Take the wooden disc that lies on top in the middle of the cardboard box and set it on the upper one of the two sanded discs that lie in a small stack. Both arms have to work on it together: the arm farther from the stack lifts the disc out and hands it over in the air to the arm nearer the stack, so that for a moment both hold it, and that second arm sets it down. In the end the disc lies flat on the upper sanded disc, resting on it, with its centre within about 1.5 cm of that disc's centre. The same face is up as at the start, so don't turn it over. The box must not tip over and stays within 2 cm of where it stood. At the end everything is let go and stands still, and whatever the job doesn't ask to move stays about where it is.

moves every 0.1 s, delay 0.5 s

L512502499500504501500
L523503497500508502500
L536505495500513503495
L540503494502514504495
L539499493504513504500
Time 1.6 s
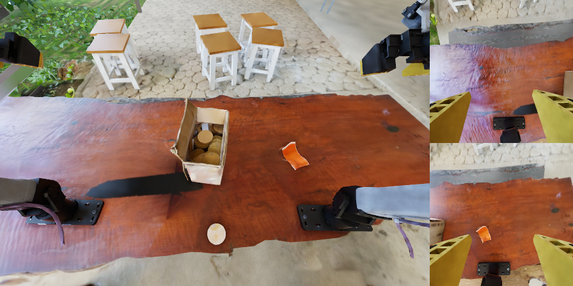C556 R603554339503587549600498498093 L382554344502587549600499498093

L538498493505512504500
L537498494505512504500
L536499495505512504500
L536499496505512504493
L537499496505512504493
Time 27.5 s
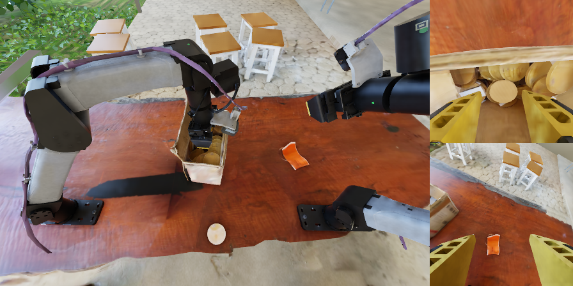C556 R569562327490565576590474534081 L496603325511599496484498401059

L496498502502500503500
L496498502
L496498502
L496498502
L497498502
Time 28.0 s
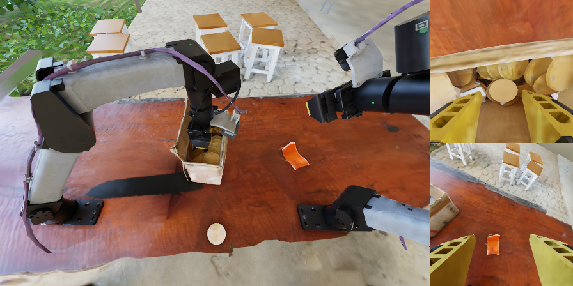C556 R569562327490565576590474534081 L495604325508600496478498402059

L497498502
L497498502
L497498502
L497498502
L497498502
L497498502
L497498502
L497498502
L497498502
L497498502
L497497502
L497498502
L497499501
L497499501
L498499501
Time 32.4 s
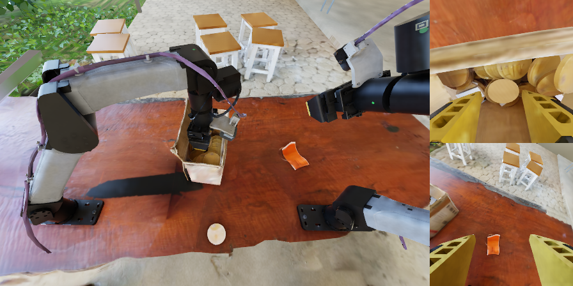C556 R569562327490565576590474534080 L494606326504600497478498402058

L499499496
L499499496
L499500496
L499501496
L499501496
L499501496
L499501496
L499501496
L499501496
L499501496
L499501496
L499501496
L500500500500500500500
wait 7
L500500501
L500500502
L501500504
L501501506
L501503507
L499503508
L500504508
L500504509
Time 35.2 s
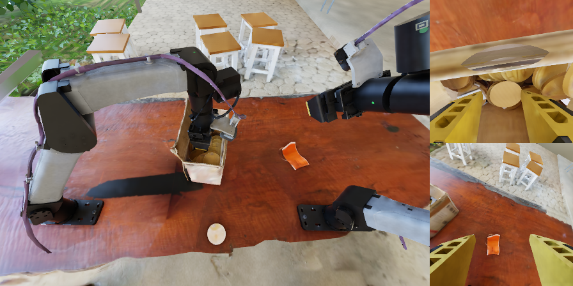C556 R569562327490565576590474534080 L494607326505600499478500402055

L500504510
L500505511
L499505511
L499505510
L498505510
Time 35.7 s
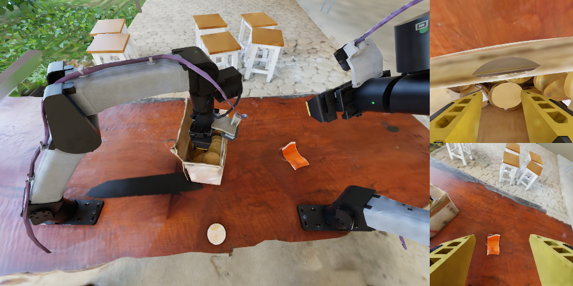C556 R569562327490565576590474534080 L495607327505600499477500403055

L498506510
L498506510
L498506510
L500500500500500500500
hold
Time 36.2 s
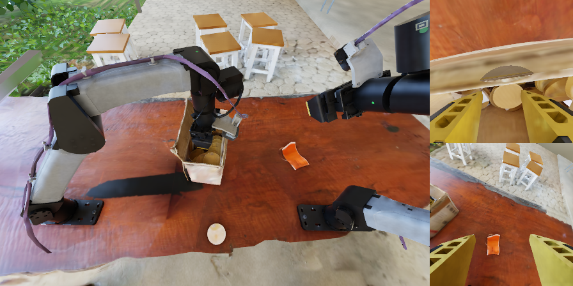C556 R569562327490565576590474534080 L496607327505600499477500403055

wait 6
L500497500
L500493500
L502492499499498498500
L503491498499496495500
L505494496497493493500
L508494495497491490500
L510493495497491488500
L512494495497492488500
L512494495497494490500
L512494495497496491500
L511494495497497492500
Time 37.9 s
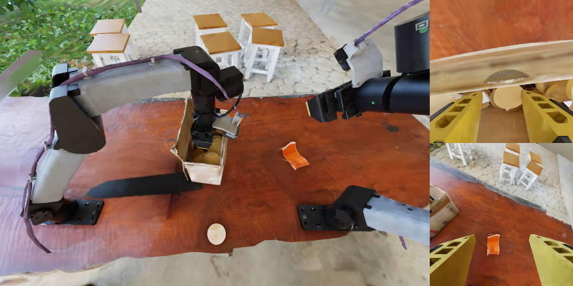C556 R569562327490565576590474534080 L496607327505600499478500402055

L511494495498497493500
L511494495498497493500
L511494496498497493500
L511494497498498493500
L511494497498498493500
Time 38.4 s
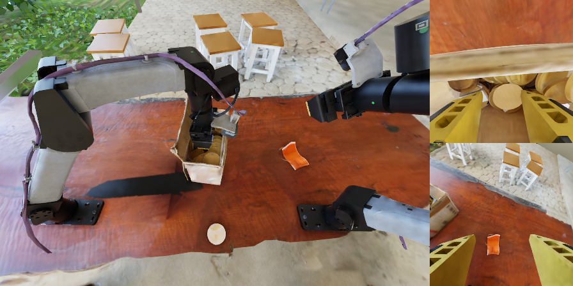C556 R569562327490565576590474534080 L496607327509600498484500401055

L511494496498498493500
L511494496498498493500
L511494496498498493500
L511494497498498493500
L511494496498498493500
L509494497499498494500
L506495498499499495500
L505494499500499495500
L505494499500499496500
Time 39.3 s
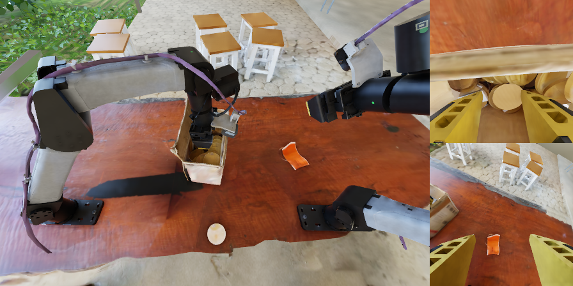C556 R569562327490565576590474534080 L496607327510599498485499401055

L506494498500499496500
L506494498500499496500
L505494499500499496500
L505489499500499496500
L505485499500499496500
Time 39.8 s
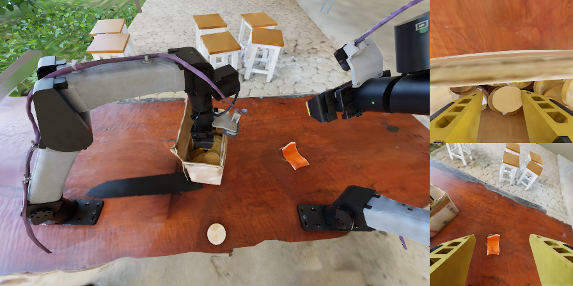C556 R569562327490565576590474534080 L497607327512599497486499401055

L505483499500499496504
L506481499500499496500
L503487497499499497500
L500494496
L498498495
L498498495
L498498495
L498498496
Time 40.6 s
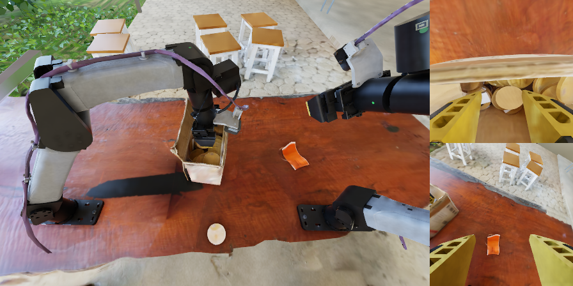C556 R569562327490565576590474534080 L499604328516599499486501401059

L498498496
L498498495
L498498495
L498498495
L498498496
L498498496
L498498496
L498498496
L498498496
L498498497
L498498497
L498498497
L498498497
L498498497
L498497498
L498497498
L498497498
L498497498
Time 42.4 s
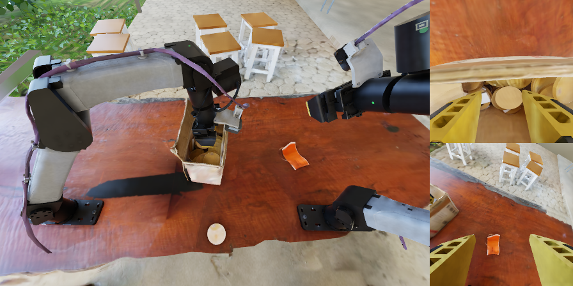C556 R569562327490565576590474534080 L499604327516599498486500401059

L498497498
L499496498
L499496498
L500498499
L500500499
L501502499
L502504499
L503503499
L503503500
L504503500
L505503500
L506502501
L507501501501500497500
L507501501501500497500
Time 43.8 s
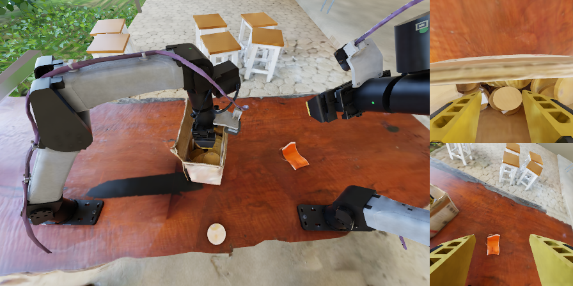C556 R569562327490565576590474534080 L498605326515599496487498401059

L506502501501500497500
L506503501501500497500
L505503500
L500500500500500500500
hold
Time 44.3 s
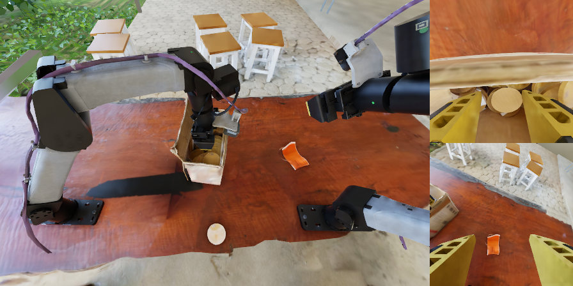C556 R569562327490565576590474534080 L497607326513599496487497401059

hold
hold
L501500500500496500500
L502500500499492500500
L502500500499490500500
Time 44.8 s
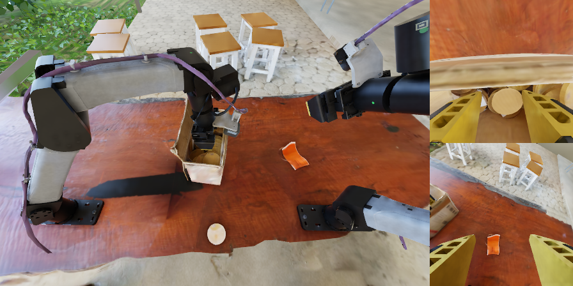C556 R569562327490565576590474534080 L498607326514599496487498401059

L502499501499490500500
L502499501499492500500
L502499501500495500500
hold
L502501501
L502501501
L502501501
L502501501
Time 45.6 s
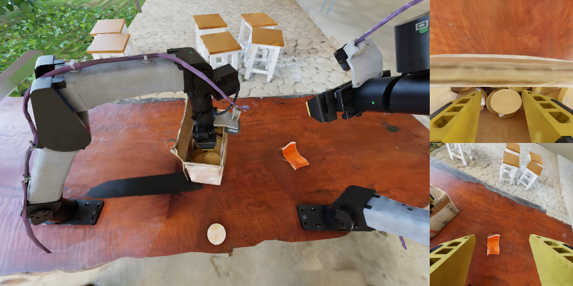C556 R569562327490565576590474534080 L498607326514599496496496400059

L502501501
L500500500
hold
hold
hold
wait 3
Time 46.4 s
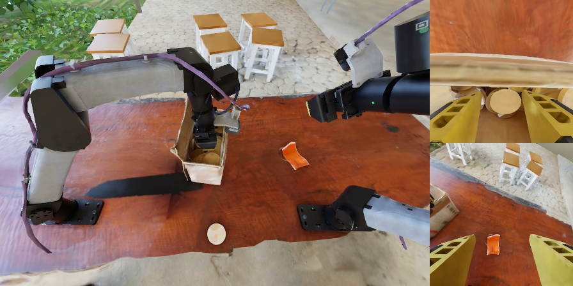C556 R569562327490565576590474534080 L498607326515599496498496400059

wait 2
L499501500
L499502500500501501496
L498502500
L498502500500501500495
L499502500
L499502500
L499502500
L498502501
L498502501
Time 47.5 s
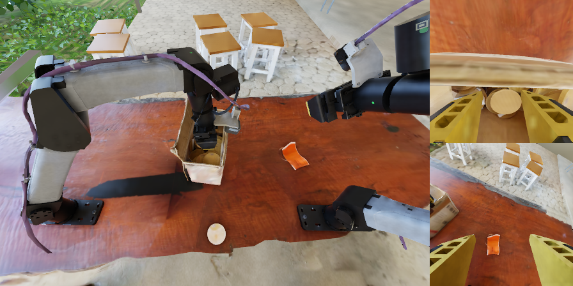C556 R569562327490565576590474534080 L498607326515599496499496400055

L498501502499501501495
L498501503499501501495
L498501504499501500493
L498501505499501500495
L498501505499501500495
L499501504
L499501505
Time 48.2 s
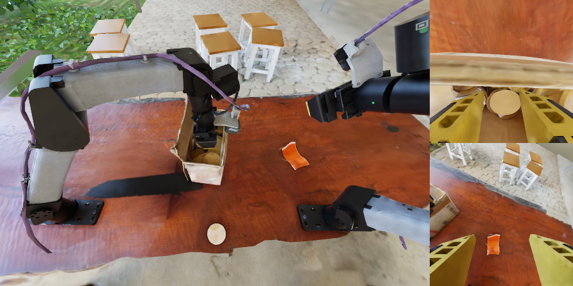C556 R569562327490565576590474534080 L498607327515599497499497400050

L499501505
L499501505
L499502505
L500504505
L500506504
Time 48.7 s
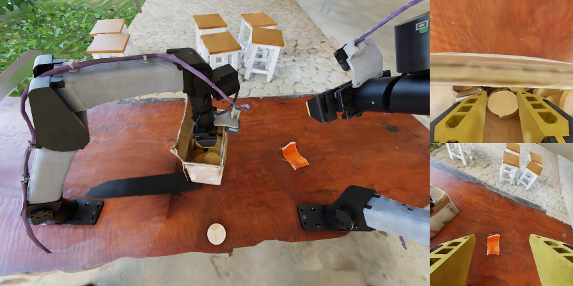C556 R569562327490565576590474534080 L498607327515599497499497400042

L500500500500500500500
hold
hold
hold
hold
hold
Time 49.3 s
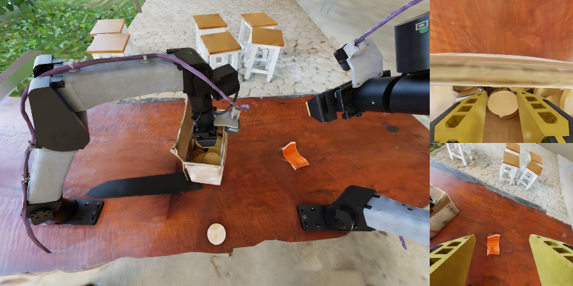C556 R569562327490565576590474534080 L498607327515599497498497400042

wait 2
L500499500500500500516
L500499500500500500516
L498498500500501501517
L497498502501503501509
L494499502502505503506
L491499501503508504500
L489499501503509505500
L487499501503510506500
L487499500503508506500
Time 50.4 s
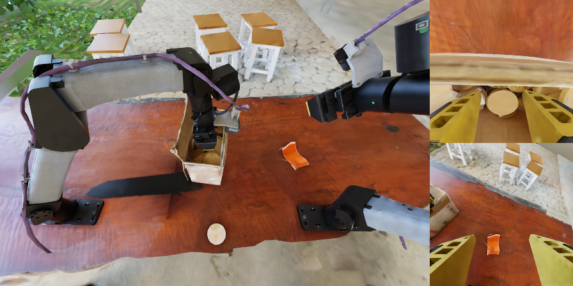C556 R569562327490565576590474534080 L498607327515599497498497400063

L488499500502507506500
L489499499502505505500
L490498499501503505500
L491498499501502504500
L491498499501502504500
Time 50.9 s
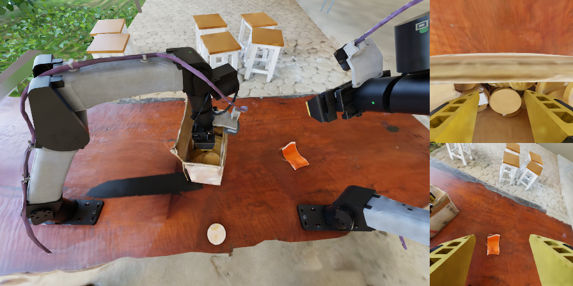C556 R569562327490565576590474534080 L497607327514599498491499400066

L492498499500502504500
L492498499500502504500
L492498499500502504500
L492498499500502504500
L492498499500502504500
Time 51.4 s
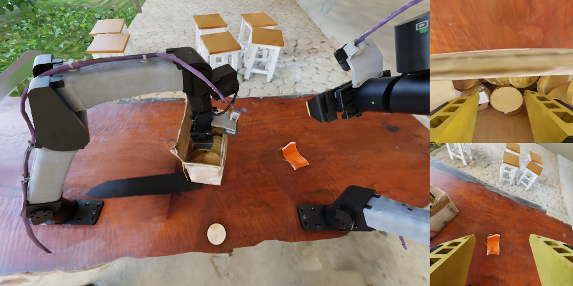C556 R569562327490565576590474534080 L496607327512599499488500401066

L494498499500501503500
L496499499
L496499499
L496499500
L496499500
L496499500
L496499499
L496499499
L497499500
L497499500
L497499500
hold
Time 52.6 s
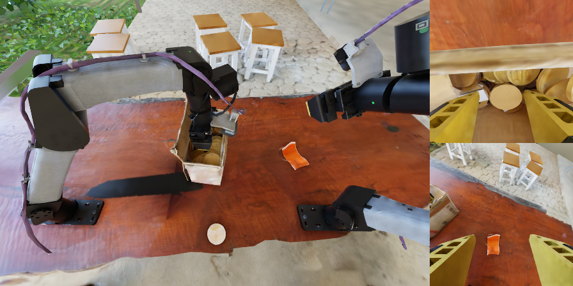C556 R569562327490565576590474534080 L495607327511599498487500401066

hold
L499501500
L499502500
L499503500
L499503500
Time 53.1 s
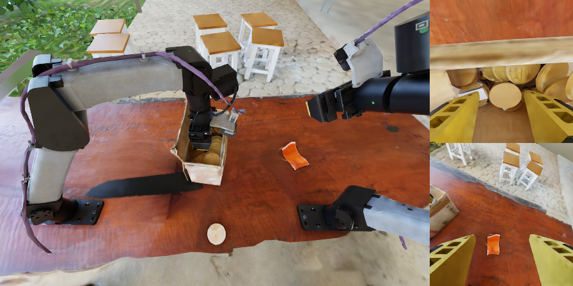C556 R569562327490565576590474534080 L495607327510600498487500401066

L499505500
L499506500
L499506501
L499507501
L499508501
L499509500
L500510500
L500500500
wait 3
L502502501
L502502501
L502502501
L502501501
L502501501
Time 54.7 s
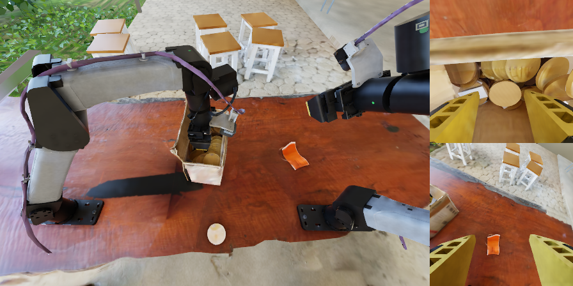C556 R569562327490565576590474534080 L494607327509600499487500401066

hold
hold
L501502501
L501505501
L501507501500500499495
L502509501500500499495
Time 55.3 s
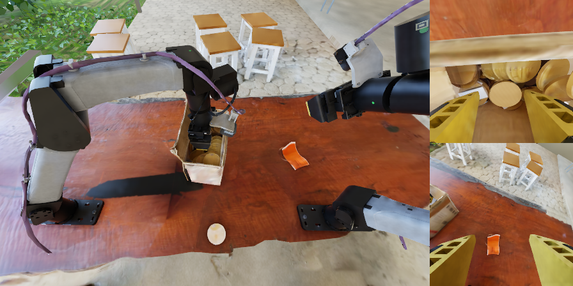C556 R569562327490565576590474534080 L494607327508600499487500401066

L502511500500500499491
L503509501501500498494
L503509500500500498495
L502509498
L502509498
L502509497
L501508497
L501507497
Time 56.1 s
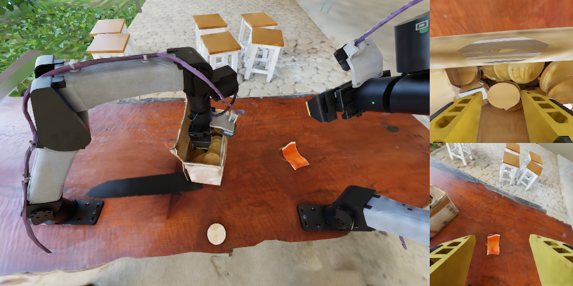C556 R569562327490565576590474534080 L494608328508600500487501401056

L501507498
L501506498
L502506498
L502506497
L502505497
L502505498
L500500500500500500500
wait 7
L500501500
L501504500
L501506500
L501508500
L501509501500500500495
L501510501500500500495
L502509501
L502508501
L502508501
L502508501
L502511501500500499495
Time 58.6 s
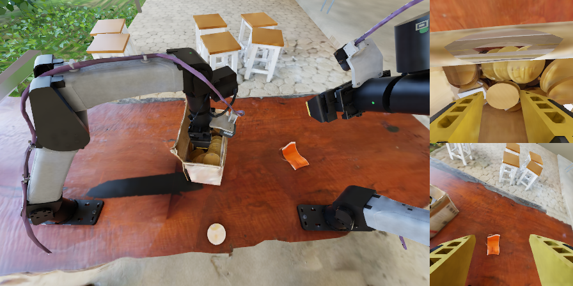C556 R569562327490565576590474534080 L494608328508600500487501401051

L502512501500500499495
L502512501500500500495
L502512500500500500505
L502512500
L501510501
L501510501
L501510501
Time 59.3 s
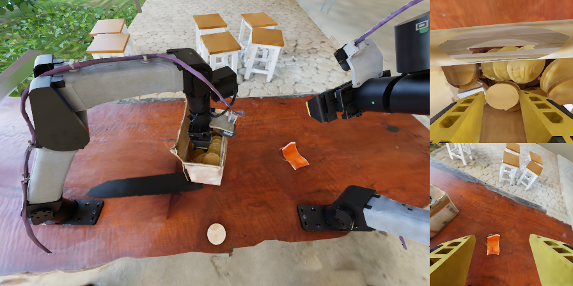C556 R569562327490565576590474534080 L494608328508600500487501401050

L501510500
L501509500
L501508500
L500500500
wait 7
R497500499501499499482 L501493500501500499500
R494500498502499499482 L502487500501500498500
R489500497505497498490 L502476499502500496500
R487501497507497498500 L503465498503500495500
R486502497509498498500 L503455498503499493500
R487500498510499499500 L501445496503497491500
R487497500511500499500 L499444494501493489500
R488496501512500500500 L497443493499488488500
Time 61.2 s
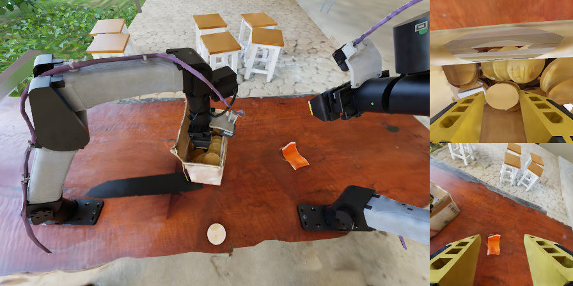C556 R567562326488564576589473537063 L494607328508600500487501401050

R487496501512500500500 L498444493497482486500
R487496500512500500500 L501444494495478483500
R486495500512500500500 L502452494493475484500
R487495500512500501500 L504459497491474485500
R487496500512500501500 L506465500491472485500
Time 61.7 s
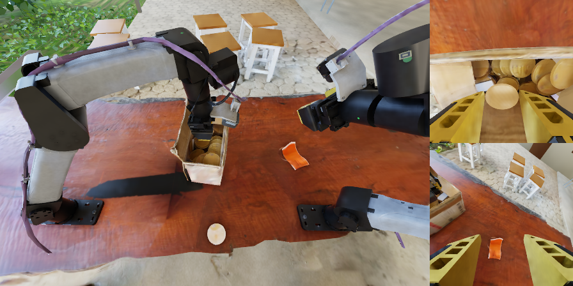C556 R559563323483558580583465543063 L496597329514599503490505401050

R487496500512499500500 L507467502490471485500
R486495500512499500500 L507469502491471485500
R486495500512498499500 L509467503492471483500
R486495499512498499500 L511465504493471482500
R485496499511498498500 L512464504494471480500
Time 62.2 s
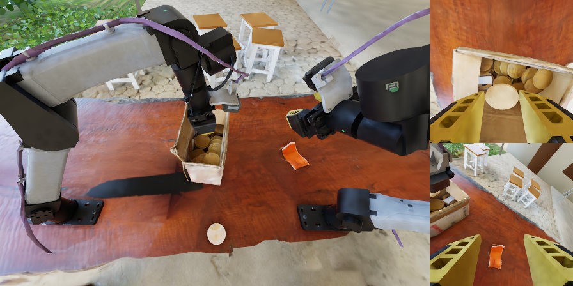C556 R552564321478549585579458544063 L497588328524597503516499401050

R484496499511498499500 L513463505495472479500
R484496499512498499500 L513463506495472479500
R484497499512497498500 L515461508496472478500
R484497499512497498500 L515461508496471478500
R483496499511497498500 L514461508496471478500
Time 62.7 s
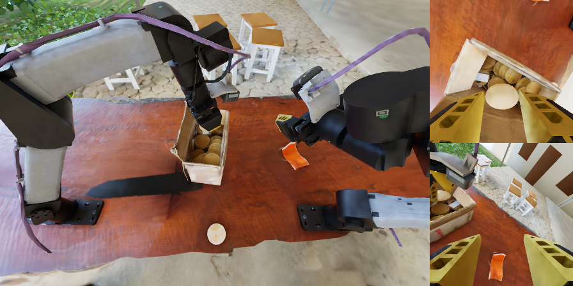C556 R546564319473540588576453544063 L498587328528596502543489411050

R482496498511497498500 L514460508497471478500
R481497498511496498500 L515460509498471478500
R482498498511496498500 L514459509499471478500
R482497499511496498500 L514459510499471478500
R481496499511496499500 L514458509500471478500
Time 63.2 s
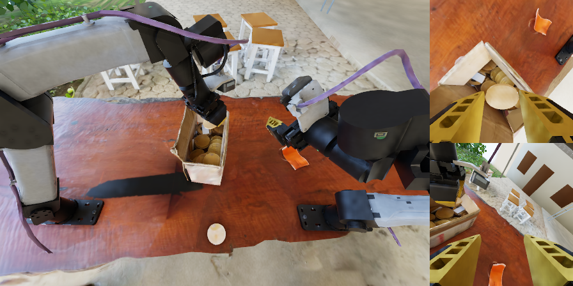C556 R539563318467528590572446543063 L501585329539592507569476432050

R481496499511496499500 L514458507500472478500
R481497499511496499500 L514457507501472478500
R481496500510495499500 L513457508501471478500
R481495501510495499500 L513456509501471478500
R481494503510494500500 L511456509500470478500
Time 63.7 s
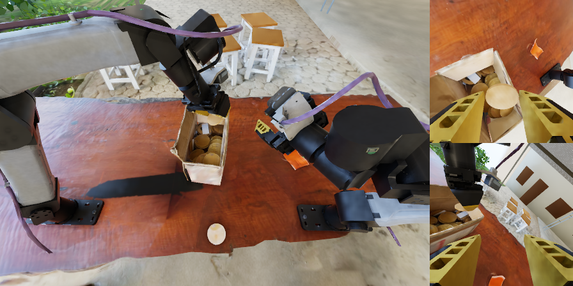C556 R533563317462520590567439542063 L503583331546588514583464457050

R480496505510493499500 L510456509500470478500
R482497508509493500500 L509457509500471479500
R485496511508494500500 L508457508501474479500
R488496509506494501500 L507457508502477481500
R489497507505494501500 L507457508503478481500
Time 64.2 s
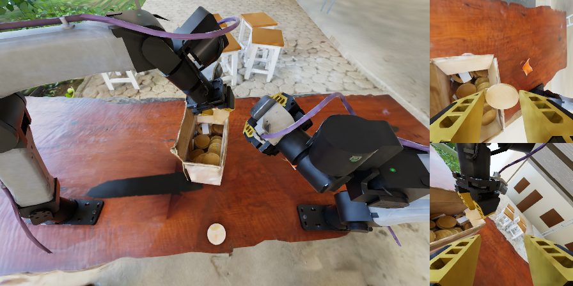C556 R526564317458512590562431538063 L506580333549583526587453485050

R490498506504495501500 L507456508502478481500
R490501505503495500500 L509455508503480480500
R491502504503496500500 L510456508503480480500
R492501504503496500500 L509461508502480482500
R494502502502496500500 L509463507502482483500
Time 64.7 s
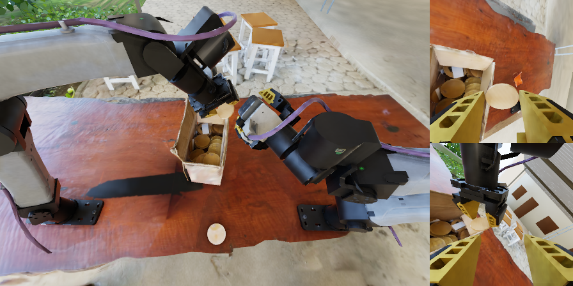C556 R521563321455505589559427534063 L508578334548579537583445511050

R496502501501497500500 L508468507502485485500
R497502500 L505479506502489490500
R497503500 L505484505502492492500
R497503500 L505484504503495493500
R497503500 L505484503503496494500
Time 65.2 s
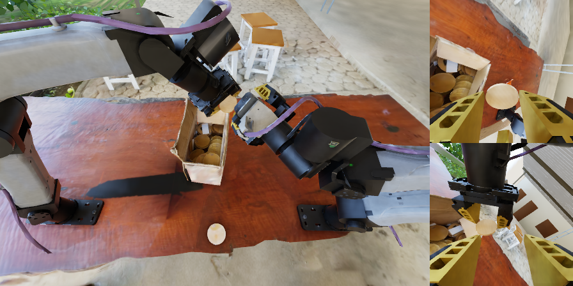C556 R519563323452502588558426533063 L510570335548573548570435529050

R498503500 L505483502503497494500
R498503500 L505484502503497494500
R498503500 L505484502503497494500
R498503500 L505484502503497494500
R498503500 L505484502503497494500
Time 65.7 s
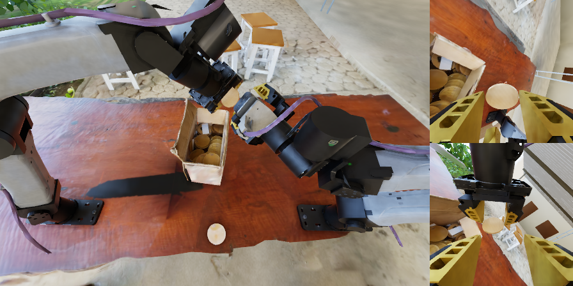C556 R519563323452502587558426534063 L510569336547572550566433535050

R498503500 L505484502503497494500
R498503500 L505484502503497494500
R499503500 L505485502503498495500
L504488502503498495500
L503491502502499496500
L503494502501499497500
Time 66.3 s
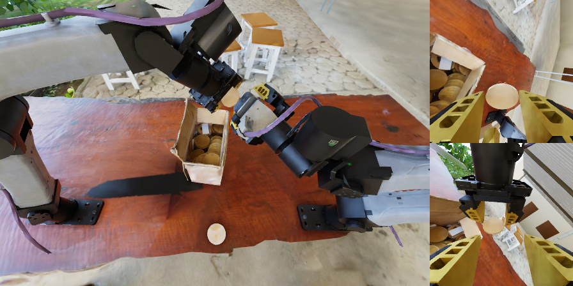C556 R518563323451502587558426534063 L510569336547572551565432535050

L502495501
L502495501
L502495501
L502495501
L502495501
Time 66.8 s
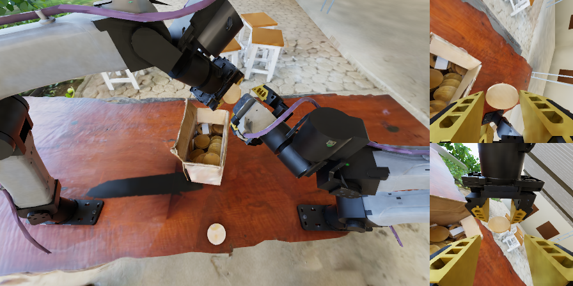C556 R518563323450502587557426534063 L511566336548570553562430535050

L502495501
L502496501
L501496501
L501497500
L500498500
L500498500
R499501503 L500498500
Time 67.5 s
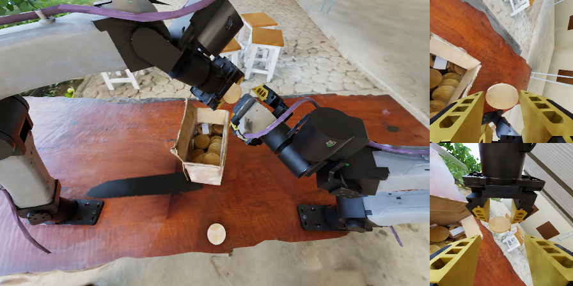C556 R518564323450502587557426534063 L511566337549569553562429535050

R498502505
R497503507
R495502507
R495501506500499502500
R495500506
R494497506
R494497507
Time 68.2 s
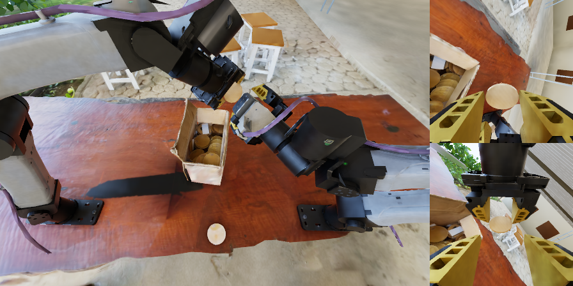C556 R518564324451502587557426534063 L512566337549569554561429535050

R494496506
R494493507
R493491507500499503500
R493489505501499503500
R492487505501499504500
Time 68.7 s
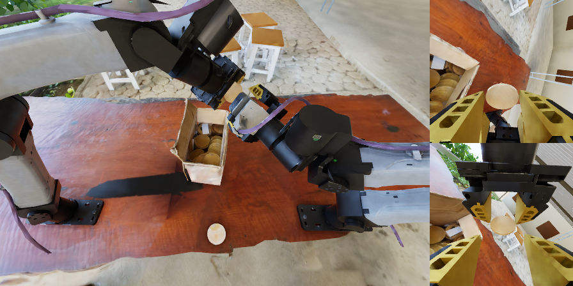C556 R517566327451503587557425534063 L512566337549568554561429535050

R492484505501499505500
R492483507501499505500
R493482507501499505500
R492483506501499505500
R492483505501499505500
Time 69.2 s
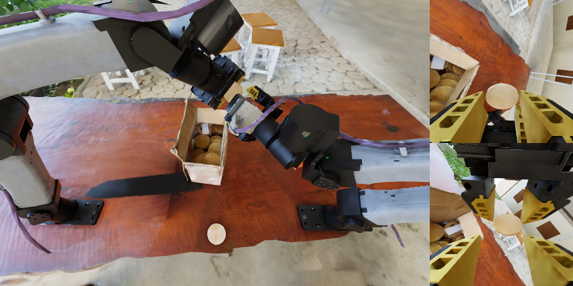C556 R516569329451505587555424535063 L512566337549568554561429535050

R492484504501499505500
R493484504501500505500
R493484504501500505500
R493485505501500505500
R493485505501499505500
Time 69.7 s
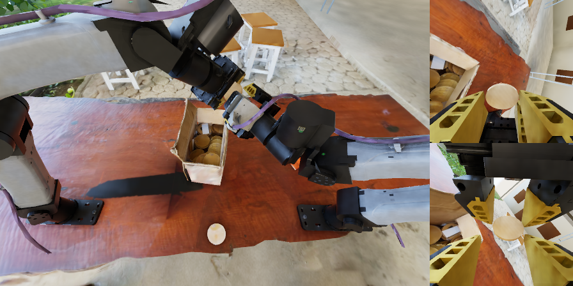C556 R515569332450505587555424536063 L512566337549568554561429535050

R493486505501499505500
R492486504501499504500
R492486504501499504500
R492486504501499504500
R500500500500500500500
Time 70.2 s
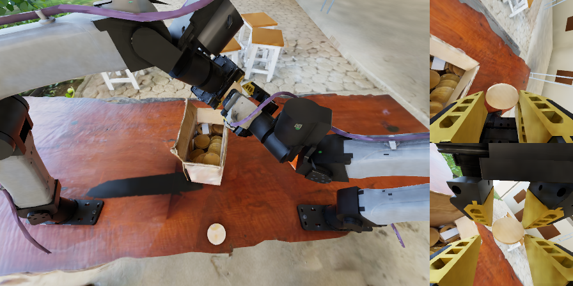C556 R514569333450505587555425535063 L511566337549568555561429535050

R500500500
hold
hold
R501500497
R502500495
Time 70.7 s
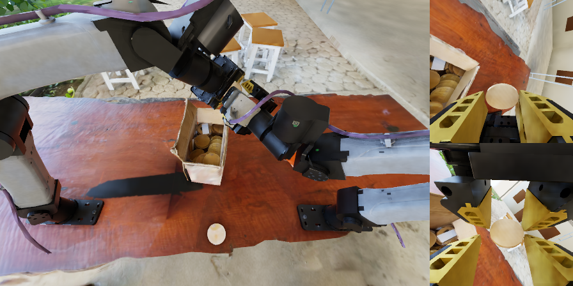C556 R514568334451504587556425535063 L511566337549568555561429535050

R503498493
R504497492
R504495493
R503493493
R502494495 L499499501
R501494496 L499499501
R501494498500501500500 L499499501
R500493500
